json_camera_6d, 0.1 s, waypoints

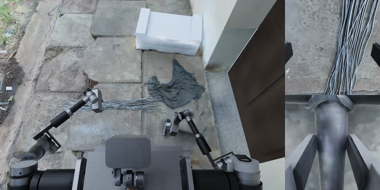R 227 267 1414, -6 45 89, 24 -86 46, 25. L -307 81 1382, 10 34 93, -12 -93 35, 71. Camera 1412, -2 -47 -88
{"right": {"position": [0.227, 0.267, 1.414], "rotation": [-0.968, -0.244, 0.056, 0.243, -0.856, 0.456], "gripper": 0.025}, "left": {"position": [-0.307, 0.081, 1.382], "rotation": [-0.988, 0.147, 0.055, -0.119, -0.929, 0.350], "gripper": 0.071}}

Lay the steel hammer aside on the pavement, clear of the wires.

{"right": {"position": [0.229, 0.270, 1.421], "rotation": [-0.970, -0.235, 0.062, 0.237, -0.857, 0.458], "gripper": 0.000}, "left": {"position": [-0.307, 0.081, 1.382], "rotation": [-0.988, 0.144, 0.059, -0.115, -0.929, 0.351], "gripper": 0.072}}
